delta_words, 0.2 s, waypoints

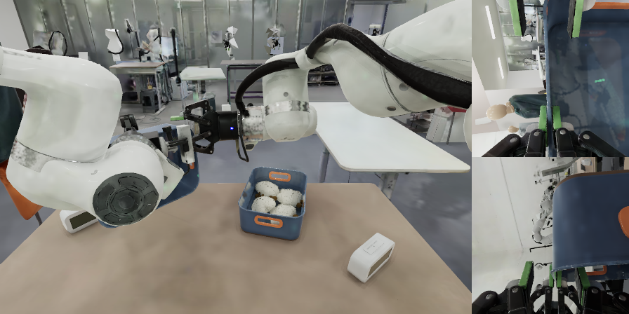R -156 226 632, -100 6 2, 6 99 -12, 45. L -239 227 574, -31 15 94, 11 99 -12, 4. Camera 568, 0 44 90, 100 1 0

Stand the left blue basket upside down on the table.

R left 22 down 2 away 3 tipaway 0 close 4 L tipaway 0 close 3
